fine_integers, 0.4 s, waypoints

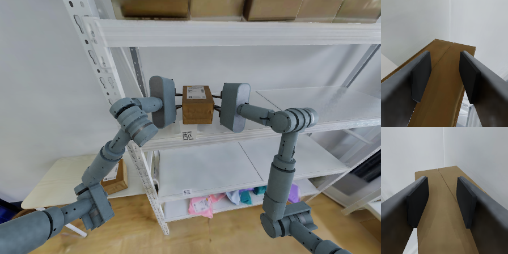R 682 -106 632, 90 34 -28, -29 0 -96, 37. L 678 43 636, 88 -31 -36, 38 2 92, 38. Base. Camera 168 -1 883, 79 -1 -61, 0 -100 1
68211,-10610,63204,-15244,11716,-7630,3695,67829,4273,63591,15508,12733,7094,3769,0,0,0

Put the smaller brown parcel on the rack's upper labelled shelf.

68188,-10596,63011,-15382,11590,-7608,3598,67829,4087,63375,15667,12620,7141,3585,359,-101,-1
